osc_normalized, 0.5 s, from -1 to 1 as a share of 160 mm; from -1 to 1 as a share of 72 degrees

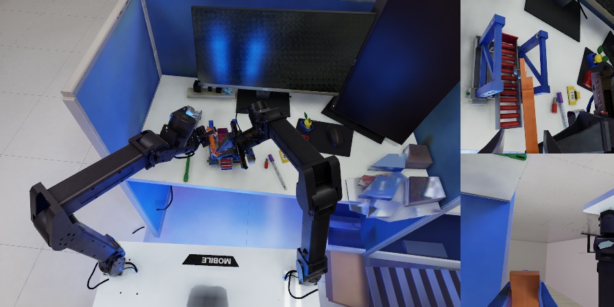R 327 -7 199, -16 81 -56, -97 -24 -7, 17. L 350 43 248, 66 -37 -65, 6 -84 54, 26. Camera -171 -44 946, 56 0 -83, 4 -100 3

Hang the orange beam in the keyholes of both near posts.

[0.002, 0.002, -0.004, 0.000, 0.002, -0.003, 0.95, 0.003, -0.013, 0.024, -0.012, 0.029, 0.029, 0.41]
